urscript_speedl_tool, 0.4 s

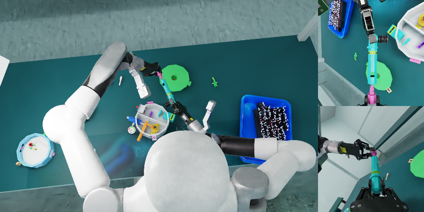R 53 1044 425, -61 -5 79, 47 78 41, 22. L -20 1002 556, 56 81 17, -77 59 -23, 19. Camera 1260, -1 93 36, 100 1 0

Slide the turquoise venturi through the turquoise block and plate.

speedl(in_tool([0.000, 0.000, 0.000, 0.00, 0.00, 0.00]), a=5) # right
rq_move(255) # right
speedl(in_tool([0.024, -0.002, 0.006, 0.00, 0.00, 0.00]), a=5) # left
rq_move(255) # left
